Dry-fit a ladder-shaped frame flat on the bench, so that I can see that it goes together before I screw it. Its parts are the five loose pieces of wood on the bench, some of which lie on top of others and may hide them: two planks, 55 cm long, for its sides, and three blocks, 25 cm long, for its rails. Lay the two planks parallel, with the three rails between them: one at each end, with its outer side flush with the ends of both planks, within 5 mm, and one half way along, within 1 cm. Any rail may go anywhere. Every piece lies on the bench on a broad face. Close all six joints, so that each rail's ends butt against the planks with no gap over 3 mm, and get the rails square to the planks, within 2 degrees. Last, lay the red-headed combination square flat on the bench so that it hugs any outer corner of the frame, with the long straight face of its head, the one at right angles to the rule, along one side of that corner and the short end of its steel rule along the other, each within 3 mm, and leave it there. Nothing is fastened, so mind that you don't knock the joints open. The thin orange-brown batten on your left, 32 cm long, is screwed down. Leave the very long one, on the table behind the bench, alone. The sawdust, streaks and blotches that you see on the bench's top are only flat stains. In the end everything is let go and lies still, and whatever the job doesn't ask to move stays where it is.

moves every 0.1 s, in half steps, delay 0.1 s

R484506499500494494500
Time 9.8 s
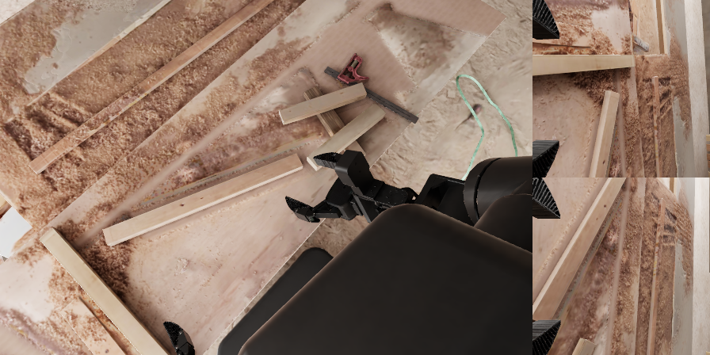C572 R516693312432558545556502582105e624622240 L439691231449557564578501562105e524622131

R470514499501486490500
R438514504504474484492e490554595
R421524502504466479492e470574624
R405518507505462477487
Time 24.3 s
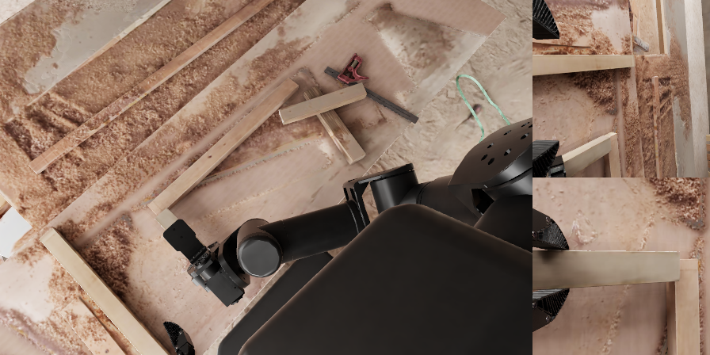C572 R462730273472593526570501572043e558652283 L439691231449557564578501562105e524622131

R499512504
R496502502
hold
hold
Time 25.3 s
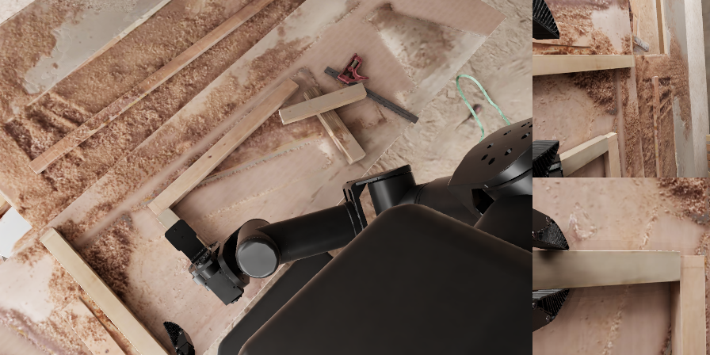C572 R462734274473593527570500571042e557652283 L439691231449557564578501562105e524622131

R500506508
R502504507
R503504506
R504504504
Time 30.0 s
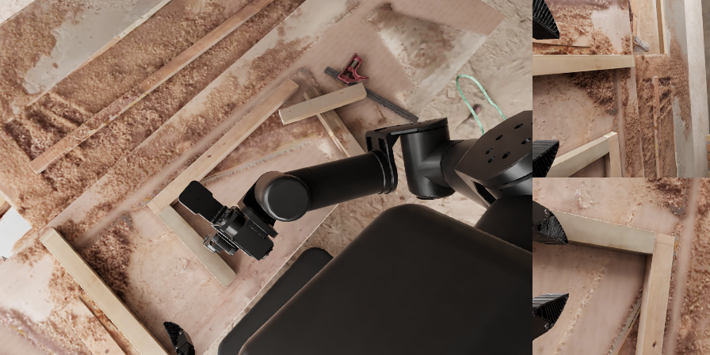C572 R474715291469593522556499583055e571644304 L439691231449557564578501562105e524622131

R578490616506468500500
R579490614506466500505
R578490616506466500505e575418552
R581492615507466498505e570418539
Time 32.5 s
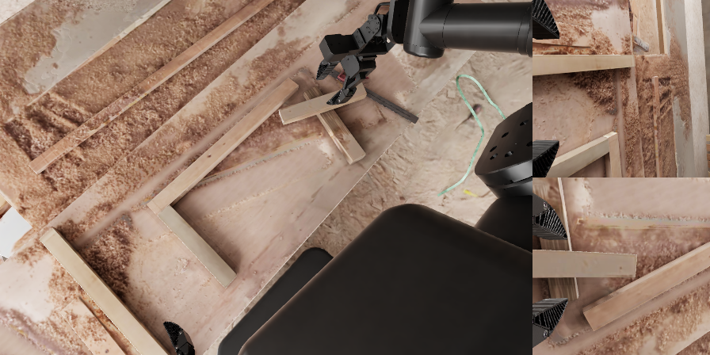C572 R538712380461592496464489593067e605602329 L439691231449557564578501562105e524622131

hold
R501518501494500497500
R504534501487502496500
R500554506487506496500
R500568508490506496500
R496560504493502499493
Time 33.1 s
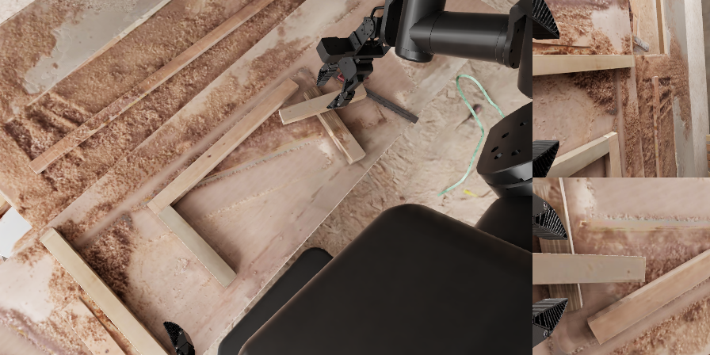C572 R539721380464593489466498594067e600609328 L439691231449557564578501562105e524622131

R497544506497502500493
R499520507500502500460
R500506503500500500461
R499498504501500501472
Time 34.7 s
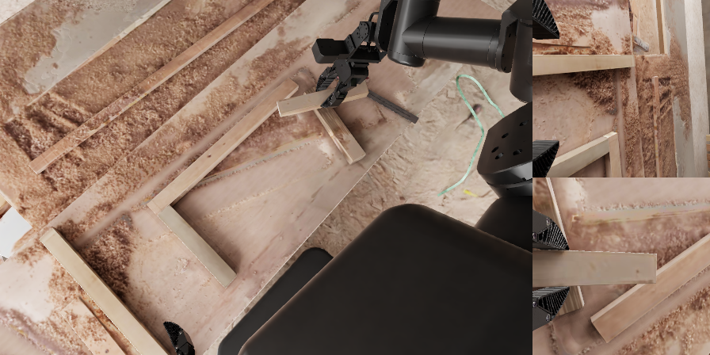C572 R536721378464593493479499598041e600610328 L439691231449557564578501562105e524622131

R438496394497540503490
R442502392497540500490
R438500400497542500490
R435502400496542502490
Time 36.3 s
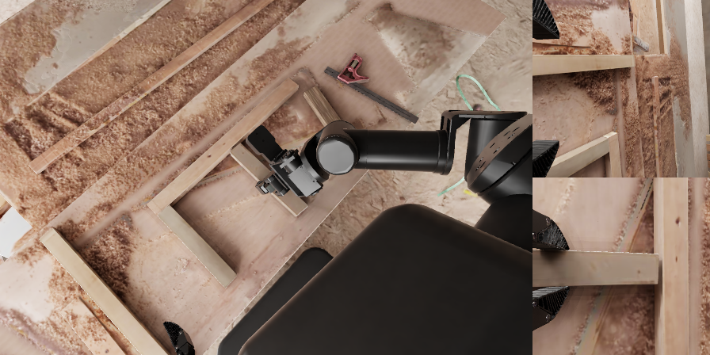C572 R500734325473593527569499572041e593640304 L439691231449557564578501562105e524622131

hold
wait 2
R497506503
R494510506
R496510504
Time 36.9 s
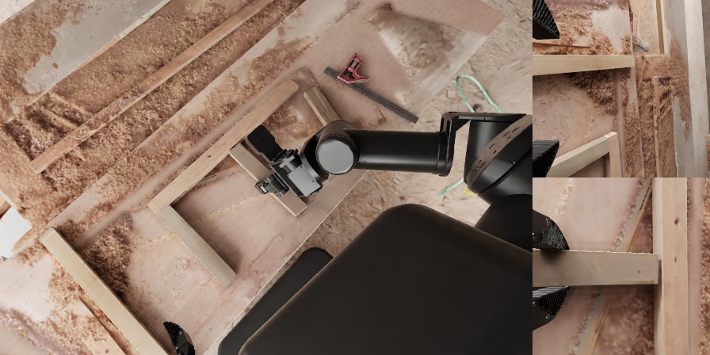C572 R500734326473592527570500572041e593640303 L439691231449557564578501562105e524622131

R500500500
R500500500
hold
hold
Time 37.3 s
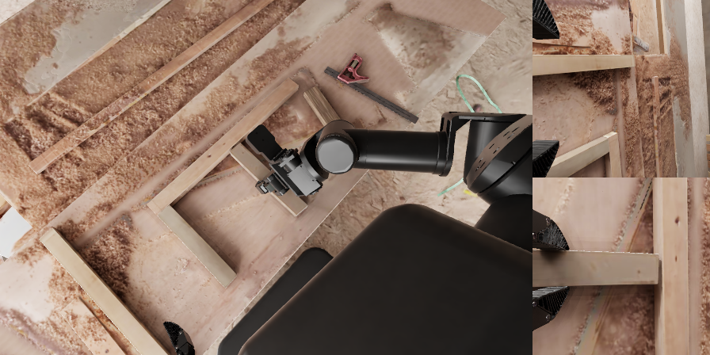C572 R500734325473593526570500572041e593640303 L439691231449557564578501562105e524622131

hold
R497500503
R496502504
R496504504
R494504503
R500500500
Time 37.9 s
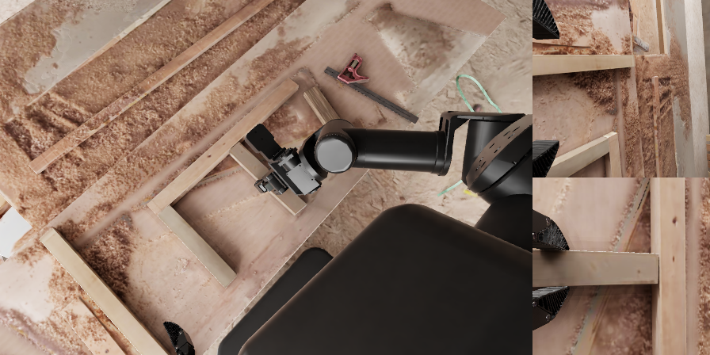C572 R499734326473593526569500572041e592641303 L439691231449557564578501562105e524622131

R500500500
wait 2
R500502500501500501490
R501504499503500503490
R501504499
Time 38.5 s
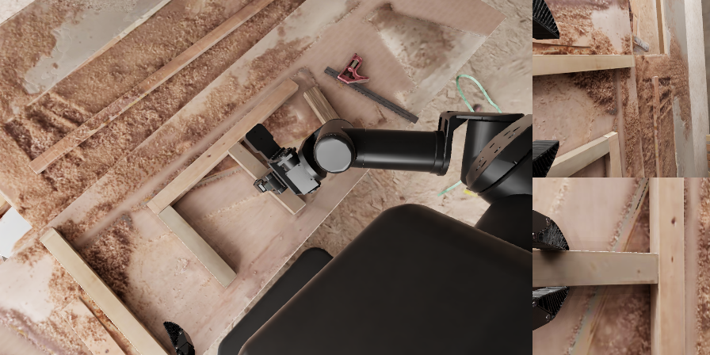C572 R499734326473592527569500572041e592641303 L439691231449557564578501562105e524622131

R503506497503500503490
R503506497501500501516
R504504496500500500516
R506504497500500500513
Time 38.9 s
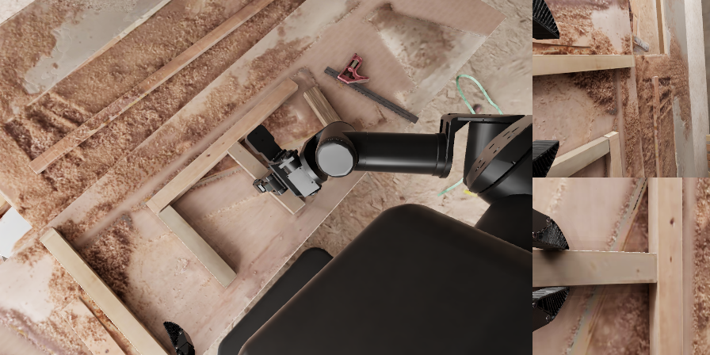C572 R499734327471591529570500572046e593641303 L439691231449557564578501562105e524622131

R504502496500500500505
hold
hold
hold
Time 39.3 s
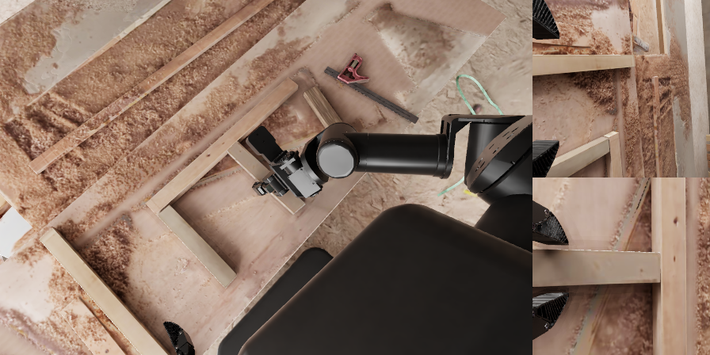C572 R499734326471591528570500572055e593641302 L439691231449557564578501562105e524622131

hold
R499474501
R497450500
R506422511
R516408518497502500500
R552436553497508497500
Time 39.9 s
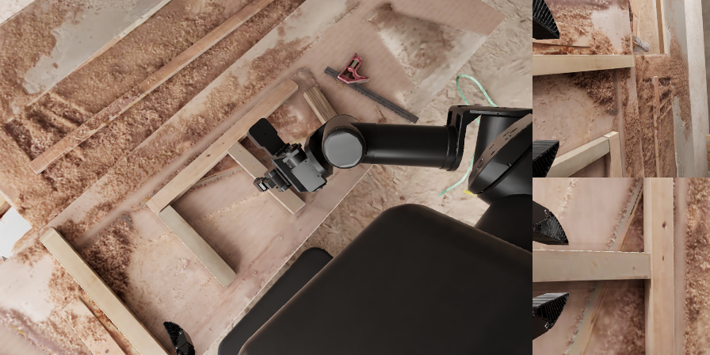C572 R501723327472592528570500571055e597637305 L439691231449557564578501562105e524622131

R581472580497514497500
R604496591496518496506e557448516
R604502591494518494506e550452512
R613508593494518492508
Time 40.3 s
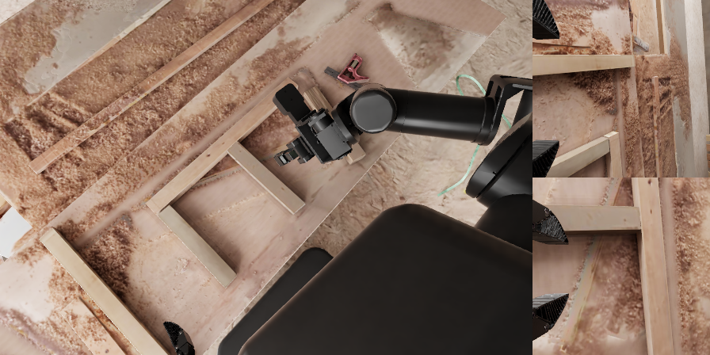C572 R516717341476593527576501565058e607627310 L439691231449557564578501562105e524622131

R611506595496518493505
R608506592496518493505
R604506588493518493500
R579504567494514494500
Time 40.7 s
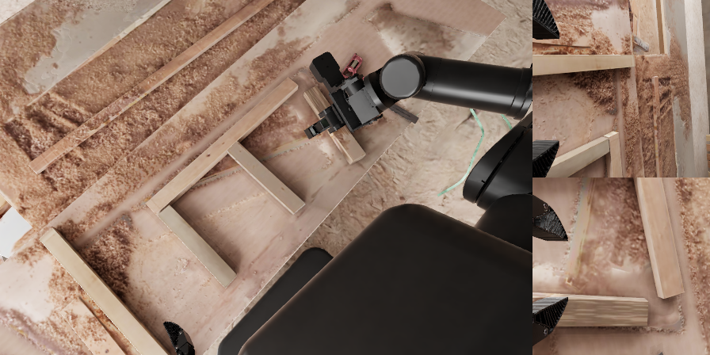C572 R537718359482595525583501555064e613617313 L439691231449557564578501562105e524622131

R559502551498510496500
R530504520
R514502508
hold
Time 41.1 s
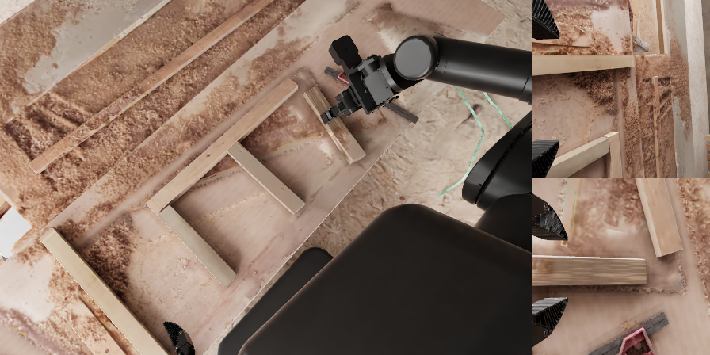C572 R547719367486596524586500551065e615613316 L439691231449557564578501562105e524622131

hold
hold
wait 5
R501520501
R503538503500502500500
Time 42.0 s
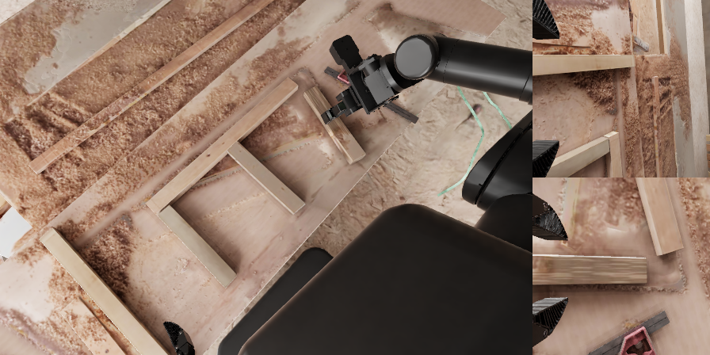C572 R547719367486596524586500551065e615613315 L439691231449557564578501562105e524622131

R500558500
R497568503
R496558502500502500494
R494544500500502500494
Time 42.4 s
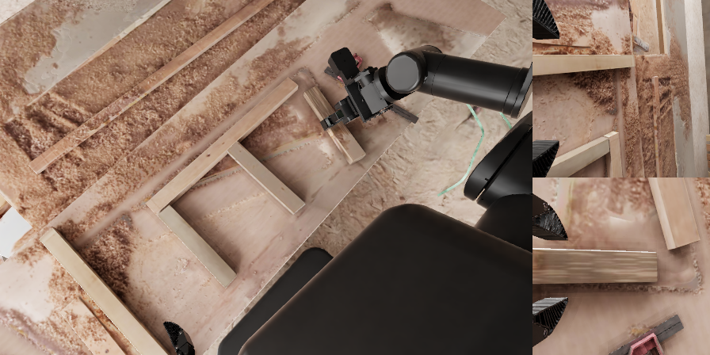C572 R548729368486596524587500550066e611620314 L439691231449557564578501562105e524622131

R493522502500502503460
R496506502500500500462
R497500503500500500472
R499500501500500500480
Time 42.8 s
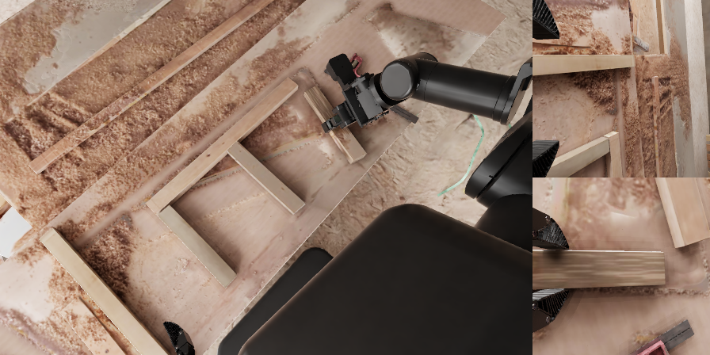C572 R548735368486596524587500549044e608623313 L439691231449557564578501562105e524622131

R497500500500500500480
R497500500500500500480
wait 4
R497496503500494500490
R496492504500490500490
R497492509503488500490
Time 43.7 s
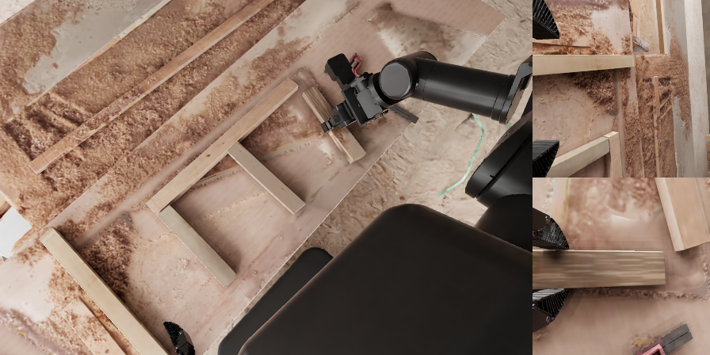C572 R547735367486596523586500551044e608623314 L439691231449557564578501562105e524622131

R495494509503486500490
R490496504500484500490
R489494509500484500490
R495494511501486501490
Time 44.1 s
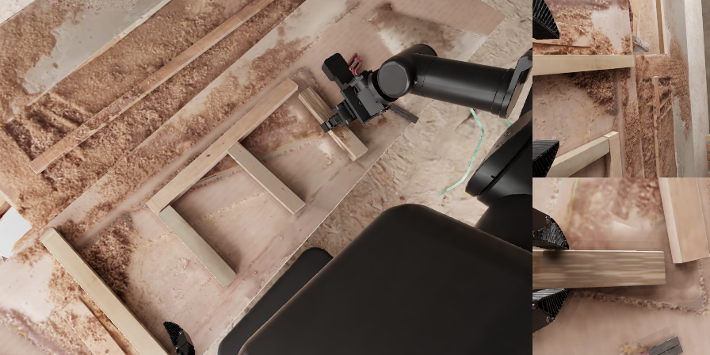C572 R546734368484596522580500560044e607621316 L439691231449557564578501562105e524622131

R496496510501486501490
R497498509500486500490
R496496510500486500490
R495496511501488499490
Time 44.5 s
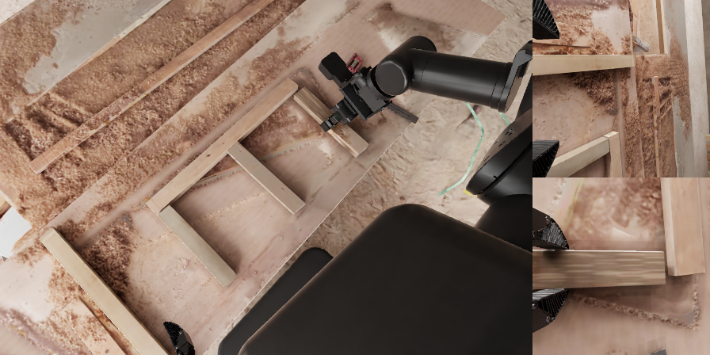C572 R545734369481596520573501568044e606620317 L439691231449557564578501562105e524622131

R496498510501488499490
R497498506501492501490
R502498504
R502498504
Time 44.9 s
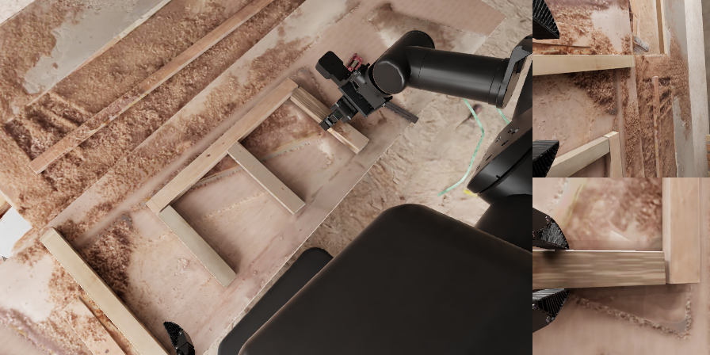C572 R544734371480596519569500573044e605619319 L439691231449557564578501562105e524622131

hold
hold
R496500504
R493502507
R492502506
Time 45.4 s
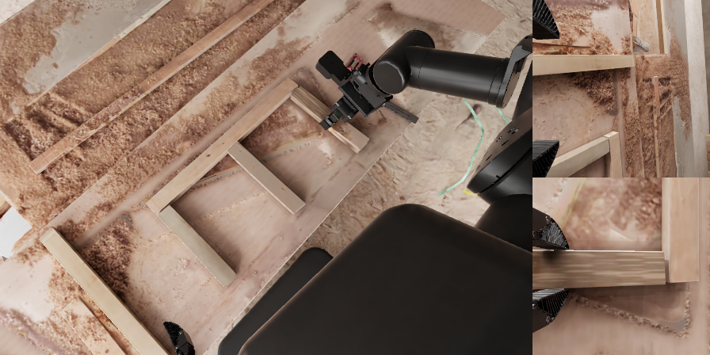C572 R544734371480596519569500573044e605619319 L439691231449557564578501562105e524622131

R493502504
R494504503
R496504502
hold
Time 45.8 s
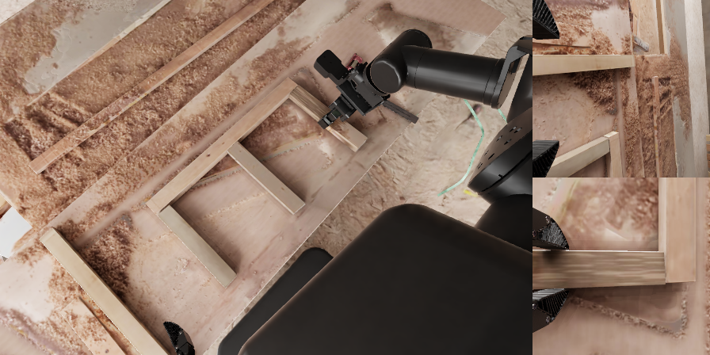C572 R543735372480596519569500573044e604620319 L439691231449557564578501562105e524622131

hold
hold
hold
R499500499499500499514 L487518502493496496492
R499500499499500499513 L475536503486494489492
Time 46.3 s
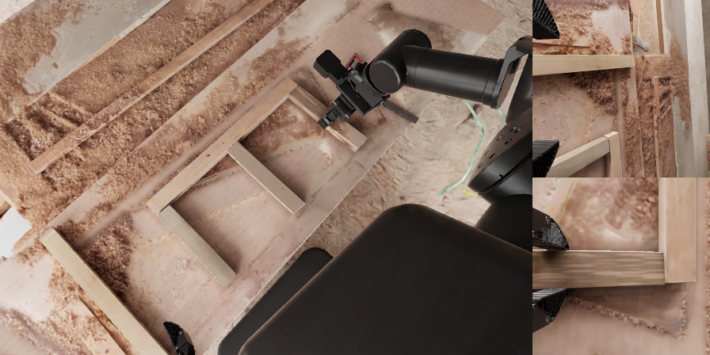C572 R543735372480596519569500573044e604620319 L439692231449559562578501563105e522623132

R500476500500500500510 L451554514478488482476e425582539
R503450500 L431572514470484480479e397606568
R513420512498496496500 L424574522467488480468
R526408519497494494500 L424576524468486478477
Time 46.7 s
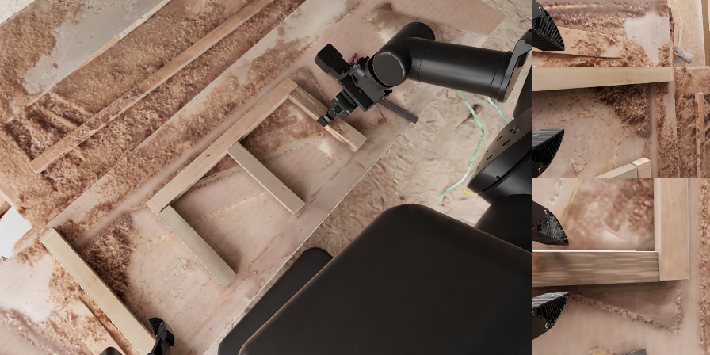C572 R544728372481596518569500572055e605617321 L430707230454578544572504569082e510638142

R566444552493490487494 L438554524478488482479
R599490570484484479494 L455536521487490488487
R614510581484486476490 L478518509494494494493e458512524
R600508581484488479493 L492504506e472500492
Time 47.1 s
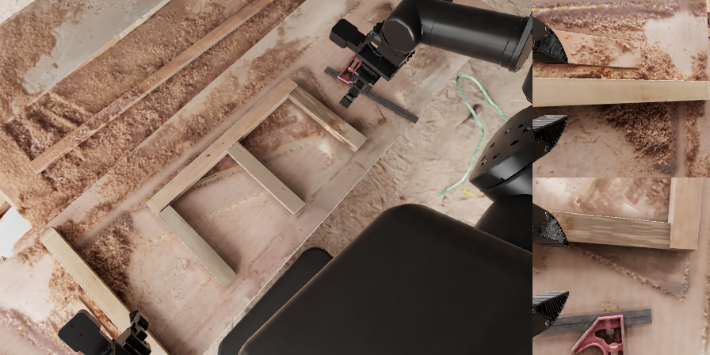C572 R559721382490599508561500579050e603609326 L420718233461588528567506574058e496651160

R578510558488492483493 L494502494
R551506543494496489500
R523502522497498494500
R506500508 Le490498493
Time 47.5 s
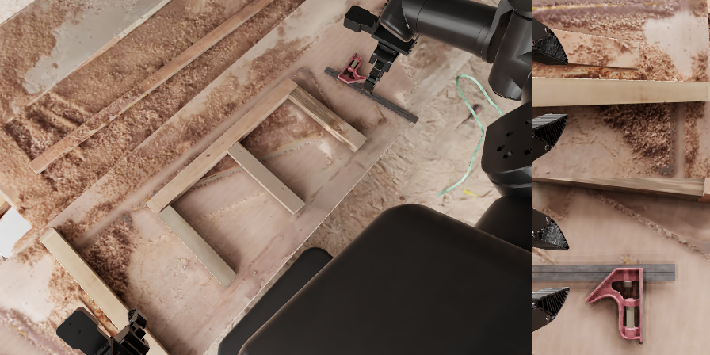C572 R574723393500600500556500583042e593611330 L420718234461588527567506574057e493651159

Le490498493
hold
hold
hold
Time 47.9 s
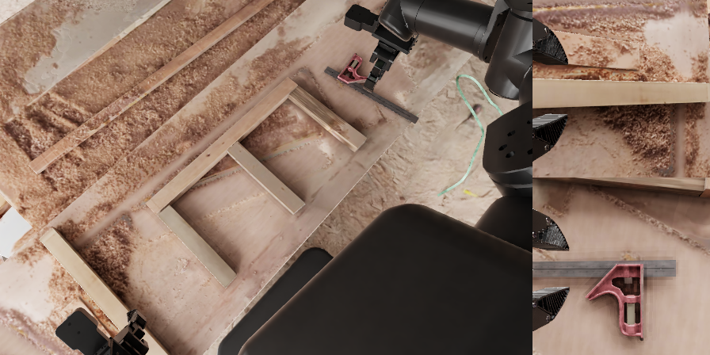C572 R574723393500600500556500583042e592611331 L419718233461588527567506574057e492651159

hold
hold
hold
hold
